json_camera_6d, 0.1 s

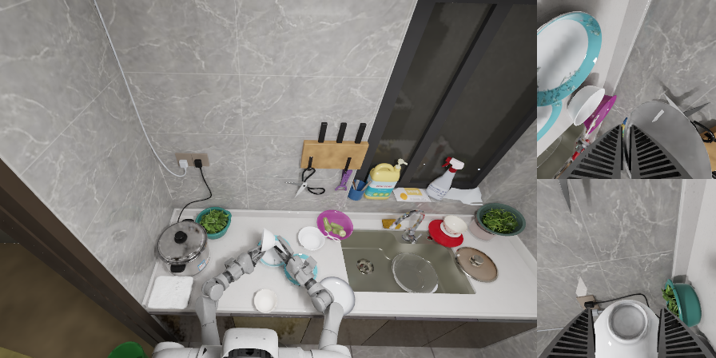R 48 329 1326, -59 -62 52, -17 72 67, 81. L -22 359 1352, 67 -38 63, -28 -93 -26, 9. Camera 1420, 2 -70 -71
{"right": {"position": [0.048, 0.329, 1.326], "rotation": [0.792, -0.306, 0.529, -0.166, 0.725, 0.669], "gripper": 0.081}, "left": {"position": [-0.022, 0.359, 1.352], "rotation": [-0.684, 0.002, 0.730, -0.277, -0.926, -0.257], "gripper": 0.009}}

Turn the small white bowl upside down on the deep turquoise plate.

{"right": {"position": [0.038, 0.327, 1.330], "rotation": [0.793, -0.302, 0.529, -0.167, 0.728, 0.665], "gripper": 0.081}, "left": {"position": [-0.022, 0.359, 1.351], "rotation": [-0.684, 0.003, 0.729, -0.278, -0.926, -0.256], "gripper": 0.000}}
